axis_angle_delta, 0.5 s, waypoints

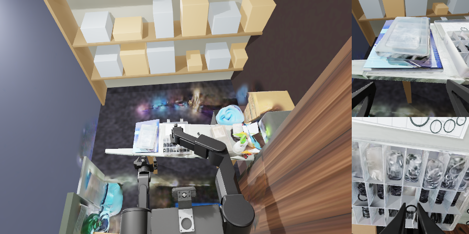R 536 -4 54, -1 0 -100, 6 -100 0, 15. L 440 216 60, 92 -2 -39, -3 -100 -1, 99. Camera -86 23 1335, 55 -2 -83, -8 -100 -3

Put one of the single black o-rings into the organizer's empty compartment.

right position: 0.1 0.4 -0.2; rotation: -0.63 -0.65 -0.42 0.8; gripper: 0.9
